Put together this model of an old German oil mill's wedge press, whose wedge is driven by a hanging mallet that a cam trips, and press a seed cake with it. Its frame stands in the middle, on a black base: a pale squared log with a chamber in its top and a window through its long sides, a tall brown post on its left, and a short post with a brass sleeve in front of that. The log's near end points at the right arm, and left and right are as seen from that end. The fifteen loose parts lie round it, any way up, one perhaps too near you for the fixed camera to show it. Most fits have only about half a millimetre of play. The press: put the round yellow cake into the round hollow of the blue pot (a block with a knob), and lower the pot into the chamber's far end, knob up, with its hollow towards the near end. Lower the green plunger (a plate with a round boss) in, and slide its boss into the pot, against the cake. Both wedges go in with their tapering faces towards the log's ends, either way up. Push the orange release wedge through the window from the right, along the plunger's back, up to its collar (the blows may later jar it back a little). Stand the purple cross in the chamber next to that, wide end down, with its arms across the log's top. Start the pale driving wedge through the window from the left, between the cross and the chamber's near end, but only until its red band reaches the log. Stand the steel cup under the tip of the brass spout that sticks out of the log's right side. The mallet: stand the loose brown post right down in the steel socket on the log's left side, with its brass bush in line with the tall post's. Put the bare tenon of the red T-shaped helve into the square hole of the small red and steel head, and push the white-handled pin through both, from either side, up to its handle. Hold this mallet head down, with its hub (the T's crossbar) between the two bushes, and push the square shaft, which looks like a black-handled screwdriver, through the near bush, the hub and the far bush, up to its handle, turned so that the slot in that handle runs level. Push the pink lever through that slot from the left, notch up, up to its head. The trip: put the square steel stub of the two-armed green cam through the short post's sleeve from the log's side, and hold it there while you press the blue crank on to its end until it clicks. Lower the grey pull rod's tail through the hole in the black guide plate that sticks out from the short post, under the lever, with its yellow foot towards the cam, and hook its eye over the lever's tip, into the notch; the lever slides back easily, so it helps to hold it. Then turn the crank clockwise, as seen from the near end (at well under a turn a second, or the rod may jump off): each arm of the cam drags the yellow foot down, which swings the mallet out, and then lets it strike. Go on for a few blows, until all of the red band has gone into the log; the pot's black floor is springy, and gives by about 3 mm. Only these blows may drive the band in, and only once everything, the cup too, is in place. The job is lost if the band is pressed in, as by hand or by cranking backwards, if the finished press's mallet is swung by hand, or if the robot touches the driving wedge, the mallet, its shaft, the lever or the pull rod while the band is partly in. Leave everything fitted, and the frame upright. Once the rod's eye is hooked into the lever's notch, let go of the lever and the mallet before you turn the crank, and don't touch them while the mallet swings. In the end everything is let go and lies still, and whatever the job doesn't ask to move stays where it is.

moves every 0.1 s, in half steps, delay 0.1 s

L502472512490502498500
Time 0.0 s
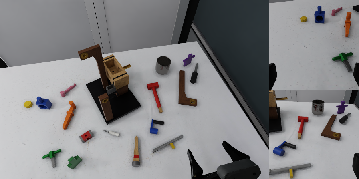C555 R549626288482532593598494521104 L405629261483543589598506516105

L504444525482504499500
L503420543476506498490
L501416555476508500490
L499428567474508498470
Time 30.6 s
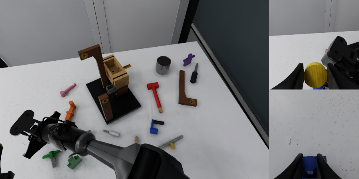C555 R405650307428563529536498593016 L406609282488522597599499512030

R500500502502500500485
R506456501498500498490
R512414500495502495490
R538408500486508489490
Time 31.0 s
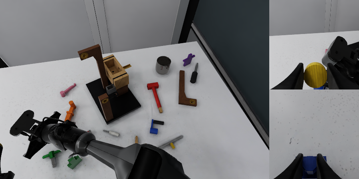C555 R406649306428564528535498594016 L406609282488522597599499512030

R559410508480514488490
R562436515480516488490
R573466510476518486490
R584482504472518483490
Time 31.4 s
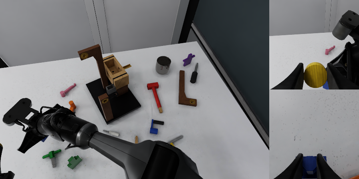C555 R413636306434571526541505591016 L406609282488522597599499512030

R573488500476516484490
R576484497476516486490
R581482491476518486490
R577484491476516486490
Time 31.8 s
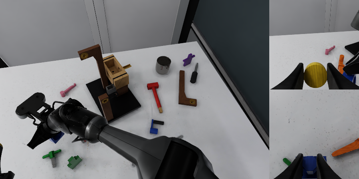C555 R426635305444580521549512586016 L406609282488522597599499512030

R579484489476518486490
R584486486474518485490
R580488483476518488490
R581490479473520489490
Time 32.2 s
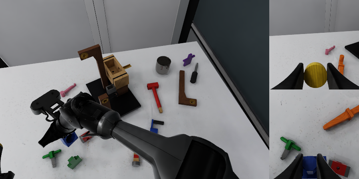C555 R439633302453587516558517580016 L406609282488522597599499512030

R582492473471524489490
R569494477473520489490
R570496471471524491490
R572498468469528491490
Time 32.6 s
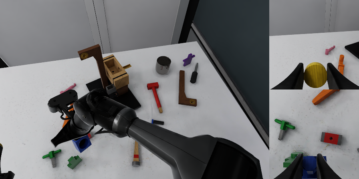C555 R451633299460591509568523570016 L406609282488522597599499512030

R553498474475522494490
R547500473474524496490
R550502468470528495490
R551504462466534494490
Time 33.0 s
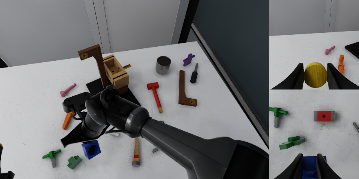C555 R460633294465594501577528557016 L406609282488522597599499512030

R549506462462536496490
R539508464464538498490
R532508465464538498490
R521508469466538498490
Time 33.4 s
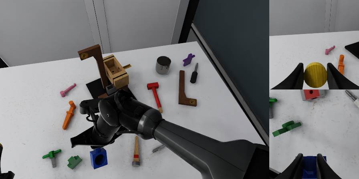C555 R467635288467594491587534536016 L406609282488522597599499512030

R517508472465540500490
R510510475465540500490
R506512479467542501490
R499512484467542503490
